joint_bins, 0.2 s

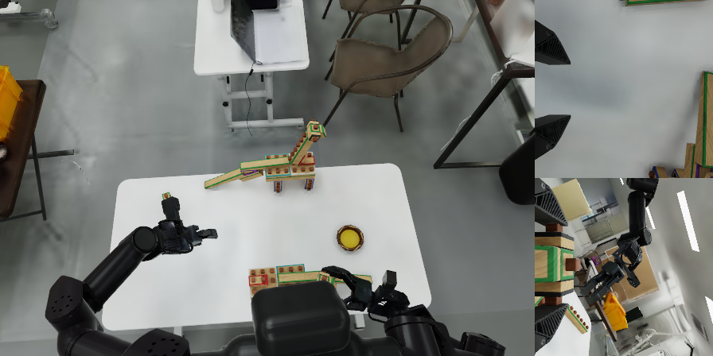R joints 7 -51 53 -81 -64 -44 58, 245 -122 248, 34 94 11, 88 -27 -40, 85. L joints -46 60 -70 -90 125 35 32, 440 236 157, 24 -33 -91, 17 -91 37, 58. Camera 7 38 1464, 45 -2 -89, -7 -100 -1

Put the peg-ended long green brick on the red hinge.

128 128 128 128 128 128 128 109 134 125 132 132 113 118 135 145
